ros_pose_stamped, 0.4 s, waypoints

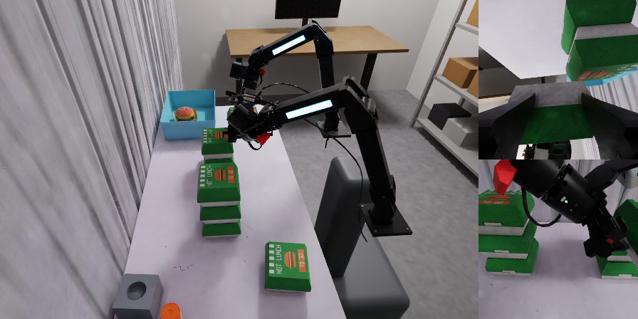R 394 -218 193, 29 59 -76, -95 9 -29, 10. L 397 -72 196, 12 -78 -62, 99 6 12, 59. Camera 473 818 794, -5 -78 -62, -100 7 0
right_pose: {position: {x: 0.3938, y: -0.2175, z: 0.1928}, orientation: {x: -0.664, y: 0.662, z: 0.111, w: 0.331}}
right_gripper: {position: 0.0104}
left_pose: {position: {x: 0.3972, y: -0.0722, z: 0.1963}, orientation: {x: 0.635, y: 0.636, z: -0.257, w: 0.354}}
left_gripper: {position: 0.0591}

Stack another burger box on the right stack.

right_pose: {position: {x: 0.4355, y: -0.1894, z: 0.2151}, orientation: {x: -0.660, y: 0.629, z: 0.167, w: 0.376}}
right_gripper: {position: 0.0098}
left_pose: {position: {x: 0.4317, y: -0.0967, z: 0.2146}, orientation: {x: 0.643, y: 0.601, z: -0.295, w: 0.372}}
left_gripper: {position: 0.0602}
